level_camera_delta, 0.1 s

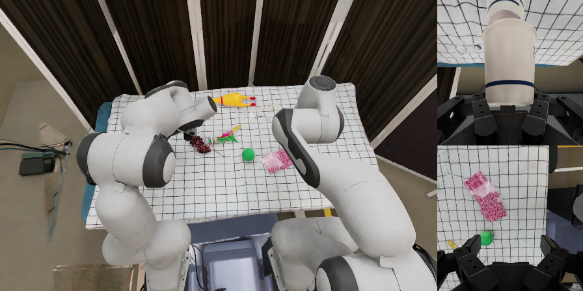R 257 870 486, -2 100 -1, 2 -1 -100, 85. L -301 992 593, -81 58 -9, 10 -1 -99, 49. Camera 1184, -2 87 49, 100 2 0

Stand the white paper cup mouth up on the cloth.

R470509510499499520500 L520498497503501480499
